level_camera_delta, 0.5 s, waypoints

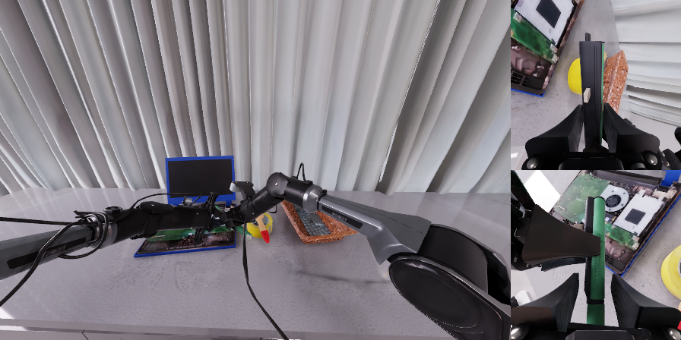R -74 332 373, -64 73 24, 67 37 64, 38. L -109 332 397, 63 50 59, 35 -87 35, 23. Camera 472, 0 37 93, 100 0 0

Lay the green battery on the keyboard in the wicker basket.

R499494499501500501462 L500500500500501501477
